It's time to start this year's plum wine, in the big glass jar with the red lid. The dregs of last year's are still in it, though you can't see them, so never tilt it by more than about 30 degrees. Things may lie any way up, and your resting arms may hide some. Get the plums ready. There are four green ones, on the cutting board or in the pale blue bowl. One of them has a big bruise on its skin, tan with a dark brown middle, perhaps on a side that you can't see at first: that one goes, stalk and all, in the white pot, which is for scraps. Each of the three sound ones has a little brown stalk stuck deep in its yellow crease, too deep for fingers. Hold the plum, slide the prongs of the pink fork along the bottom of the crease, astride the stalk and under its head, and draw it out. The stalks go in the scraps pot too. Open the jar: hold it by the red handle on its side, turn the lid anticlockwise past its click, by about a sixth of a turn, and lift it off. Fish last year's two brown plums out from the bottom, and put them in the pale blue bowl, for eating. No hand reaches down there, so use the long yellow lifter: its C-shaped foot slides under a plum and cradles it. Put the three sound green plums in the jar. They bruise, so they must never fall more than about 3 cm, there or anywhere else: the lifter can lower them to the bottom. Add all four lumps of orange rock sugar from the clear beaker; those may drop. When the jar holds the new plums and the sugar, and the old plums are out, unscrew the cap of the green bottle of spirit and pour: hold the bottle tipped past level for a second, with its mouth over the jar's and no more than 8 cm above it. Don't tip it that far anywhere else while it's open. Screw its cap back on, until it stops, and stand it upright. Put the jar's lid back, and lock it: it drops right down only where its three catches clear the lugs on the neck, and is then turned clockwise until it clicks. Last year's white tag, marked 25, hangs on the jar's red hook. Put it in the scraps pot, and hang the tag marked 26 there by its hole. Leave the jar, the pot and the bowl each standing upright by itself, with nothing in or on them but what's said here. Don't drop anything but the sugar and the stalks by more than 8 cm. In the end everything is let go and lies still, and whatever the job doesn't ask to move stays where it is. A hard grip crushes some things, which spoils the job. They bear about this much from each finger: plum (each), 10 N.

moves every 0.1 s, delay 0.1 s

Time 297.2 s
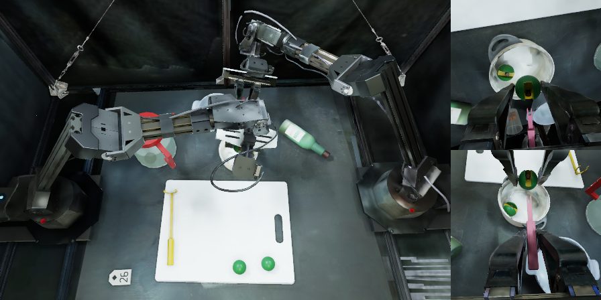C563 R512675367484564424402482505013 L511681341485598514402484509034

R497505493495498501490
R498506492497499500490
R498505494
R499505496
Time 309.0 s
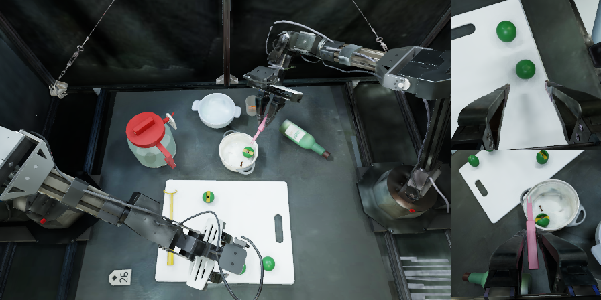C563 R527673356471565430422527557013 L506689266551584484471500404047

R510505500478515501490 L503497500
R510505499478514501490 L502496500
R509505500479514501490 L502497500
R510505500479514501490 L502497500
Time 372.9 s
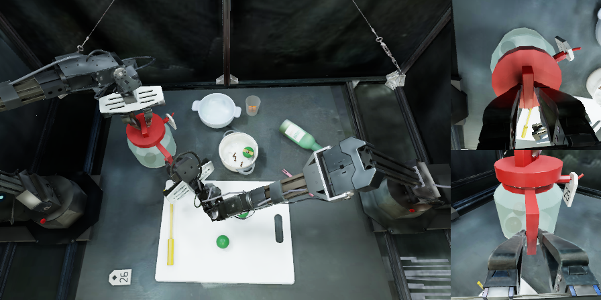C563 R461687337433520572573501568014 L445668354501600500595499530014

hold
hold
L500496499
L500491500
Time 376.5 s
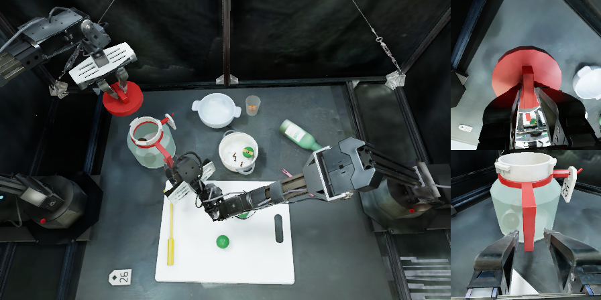C563 R463689337434521572573501568033 L429656372502600501577498564014

R511492477495495503494 L478534523498492501490
R509493476491492504494 L478537521498492501490
R507493479489491504500 L479539519497491502490
R504496485493493502500 L486528511497494501490
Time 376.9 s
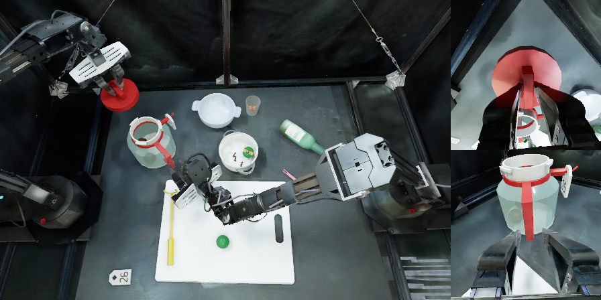C563 R466686332429524567570509571028 L422665381502600502570497572014

R502498487493494502500 L487530510498495501490
R501499488491493502500 L487536510498494501490
R500498488489492502500 L484543513498492501490
R500499492493494501500 L487531507497494501490
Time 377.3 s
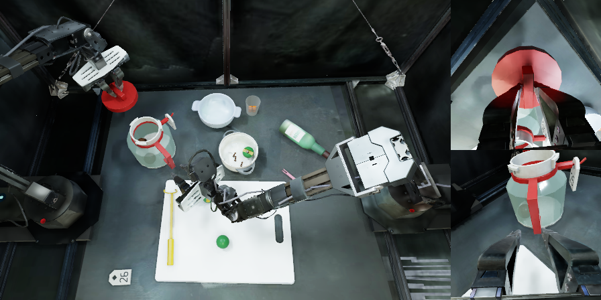C563 R467685327423528558564519575028 L418675386501600503565497576014

R500499494491494502500 L488533504497494501490
R501500492488493502500 L489539504497493501490
R501500492488493501500 L489539504498493501490
R500500500500500500500 L500500500500500500490
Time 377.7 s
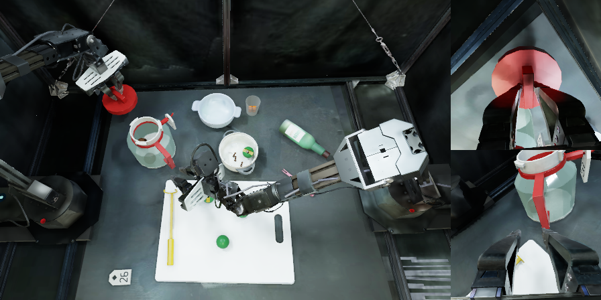C563 R467684325419533548557531576028 L416681388501600502559497581014

R500500500500500500500 L500500500500500500490
R500502499 L501491498500504500490
R499503496 L501492499
R499502497 L501493500
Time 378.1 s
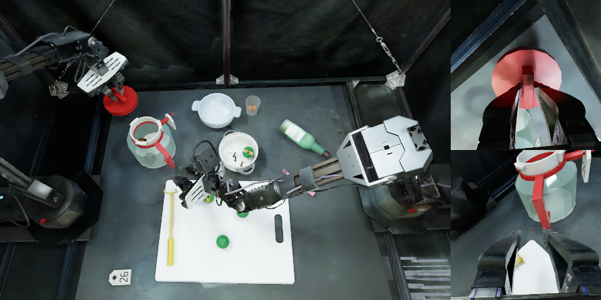C563 R467684325418533547557532576028 L416683388501600502558498582014

R500502498 L500497499
R500502498 L501497500
R500502498 L501497500
R500502498 L500498499
R500502498 L500498499
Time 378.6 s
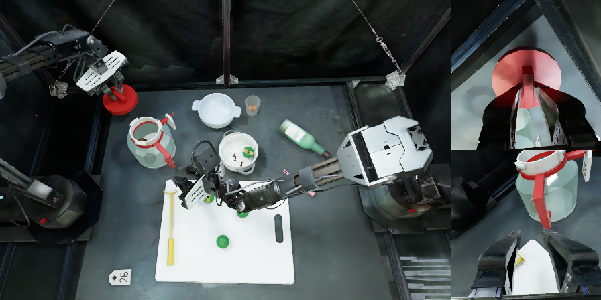C563 R467684325418533547556532576028 L416682388501600502558497581014

hold
hold
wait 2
R499500496493497501500 L503502493499496500490
R499498493485494502500 L507503486499492500490
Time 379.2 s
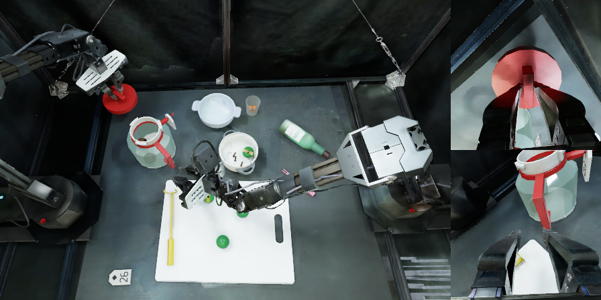C563 R467684324418534546556533576028 L416681388502600503558496581014

R500495491481492501500 L507508485498486500490
R500491494481492501500 L505513488498482501490
R500491492481492500500 L503516491498479501490
R500493489481492499500 L502517492497479501490
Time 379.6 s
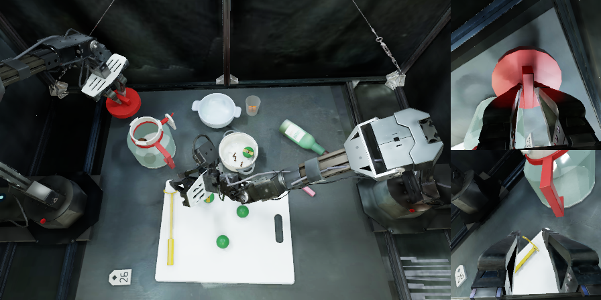C563 R466684319414542529549552570028 L419682385502600503543497590014

R501493486481493497500 L502522492497482501490
R501494485481493496500 L501527492496484501490
R500493484480494495500 L500529493497488501490
R498491484481494494500 L499530494497492501490
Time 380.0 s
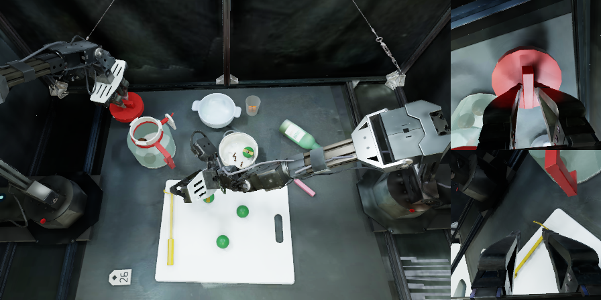C563 R467684312415552510547566559028 L420687384501600503522497598014

R497489482482494493500 L499530494497494501490
R496488480482495492500 L499530494497495501490
R495489479483496489500 L498522494497496501490
R496491478486495487500 L498514494497498501490
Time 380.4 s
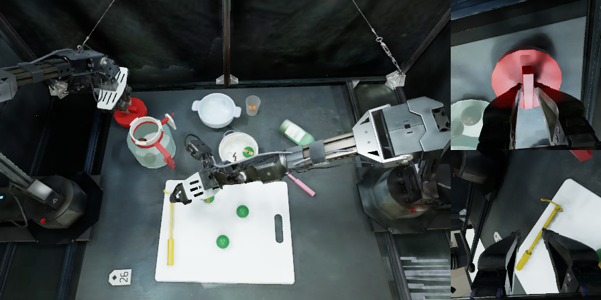C563 R468684304422562491553573543028 L420695383502600502515497599014

R497497478489496485500 L498510494497499501521
R497503477489497483500 L497509494497499501521
R497504475491499482500 L497509494498499502517
R498503472493500481500 L497509494497499502500
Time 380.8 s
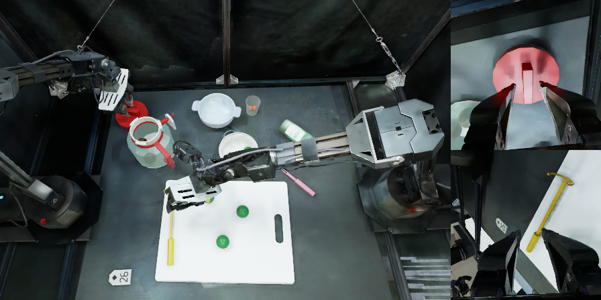C563 R468683296436574479567567533028 L420696383502600502514498599032

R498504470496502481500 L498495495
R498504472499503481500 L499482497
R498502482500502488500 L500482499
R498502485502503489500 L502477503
